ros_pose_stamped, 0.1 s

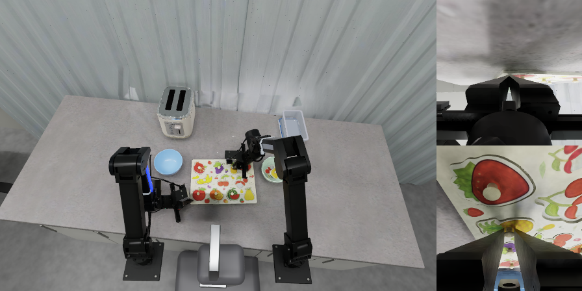R 394 -72 21, -2 48 -87, -100 1 3, 11. L 226 123 16, 23 -80 -56, 96 27 1, 0. Camera -104 19 1037, 52 -1 -86, 2 -100 2
right_pose: {position: {x: 0.3940, y: -0.0719, z: 0.0214}, orientation: {x: -0.678, y: 0.691, z: 0.185, w: 0.169}}
right_gripper: {position: 0.0115}
left_pose: {position: {x: 0.2264, y: 0.1229, z: 0.0163}, orientation: {x: 0.534, y: 0.702, z: -0.282, w: 0.378}}
left_gripper: {position: 0.0000}

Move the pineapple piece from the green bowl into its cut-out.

right_pose: {position: {x: 0.3944, y: -0.0721, z: 0.0214}, orientation: {x: -0.678, y: 0.693, z: 0.181, w: 0.167}}
right_gripper: {position: 0.0297}
left_pose: {position: {x: 0.2244, y: 0.1302, z: 0.0060}, orientation: {x: 0.535, y: 0.720, z: -0.264, w: 0.355}}
